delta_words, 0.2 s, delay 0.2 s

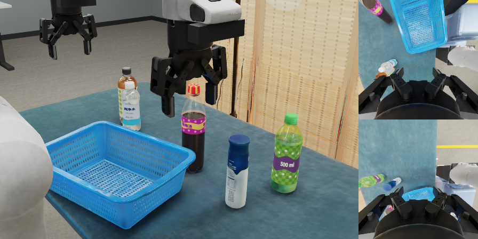R 20 261 658, 2 100 1, -81 2 -59, 85. L -286 269 1048, -1 100 -1, -79 -1 -61, 85. Camera 569, 0 40 92, 100 0 0

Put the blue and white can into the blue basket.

R right 20 down 15 away 26
